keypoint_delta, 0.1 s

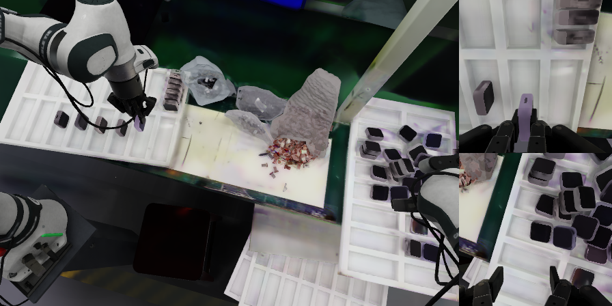R 434 695 117, -8 98 17, 99 7 8, 61. L -267 753 376, -2 97 -25, 99 -2 -15, 16. Camera 853, 0 94 34, 100 0 0

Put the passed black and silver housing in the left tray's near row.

R568520485519506492509500457 L491515498481500506514499501
